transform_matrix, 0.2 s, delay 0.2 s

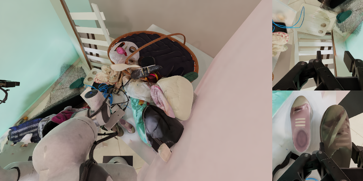R 257 -220 100, -28 -20 -94, -77 63 10, 47. L 422 266 406, 47 -7 -88, 16 99 0, 45. Camera 96 -374 975, 44 0 -90, -1 -100 0
right matrix: -0.576 -0.769 -0.279 0.257 -0.750 0.632 -0.195 -0.220 0.326 0.096 -0.940 0.100; gripper: 0.047
left matrix: -0.871 0.155 0.466 0.422 0.138 0.988 -0.070 0.266 -0.471 0.003 -0.882 0.406; gripper: 0.045

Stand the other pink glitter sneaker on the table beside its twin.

right matrix: -0.582 -0.768 -0.267 0.249 -0.741 0.636 -0.215 -0.231 0.335 0.073 -0.939 0.049; gripper: 0.007
left gripper: 0.044
